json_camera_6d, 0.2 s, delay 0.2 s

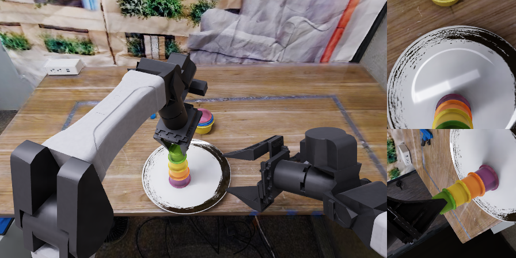R 74 91 501, -69 -8 72, 13 97 23, 74. L -44 54 624, 14 43 89, 93 26 -27, 38. Camera 626, -2 -70 -72
{"right": {"position": [0.074, 0.091, 0.501], "rotation": [0.713, -0.250, 0.655, 0.130, 0.965, 0.227], "gripper": 0.074}, "left": {"position": [-0.044, 0.054, 0.624], "rotation": [0.351, -0.863, 0.364, 0.926, 0.264, -0.269], "gripper": 0.038}}

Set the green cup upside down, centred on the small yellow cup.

{"right": {"position": [0.074, 0.091, 0.501], "rotation": [0.714, -0.250, 0.654, 0.129, 0.965, 0.227], "gripper": 0.074}, "left": {"position": [-0.044, 0.055, 0.625], "rotation": [0.353, -0.857, 0.375, 0.926, 0.263, -0.270], "gripper": 0.059}}
